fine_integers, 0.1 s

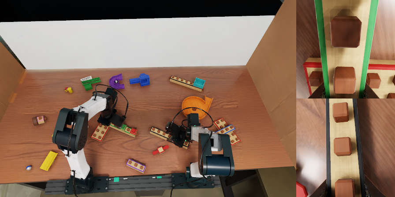R 223 -168 19, 25 57 -78, 89 -46 -5, 32. L 325 176 41, 5 9 -99, -91 42 -1, 32. Camera -150 -30 964, 56 -2 -83, -4 -100 0
22342,-16832,1916,-22701,-13589,-7588,3158,32484,17582,4120,-16429,25678,796,3156

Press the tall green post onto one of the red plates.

22366,-16827,1903,-22538,-13693,-8033,0,32476,17614,4124,-16424,25668,782,4656
